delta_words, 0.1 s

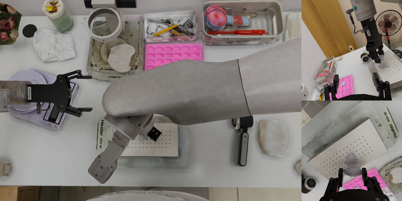R -40 678 93, 0 100 0, -82 0 58, 38. L -178 626 173, 100 4 -1, -2 34 -94, 69. Camera 878, -3 97 24, 100 4 0

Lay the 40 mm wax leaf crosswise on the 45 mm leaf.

R left 1 down 4 near 3 cw 1 close 7 L left 1 up 1 away 2 tipright 1 open 1
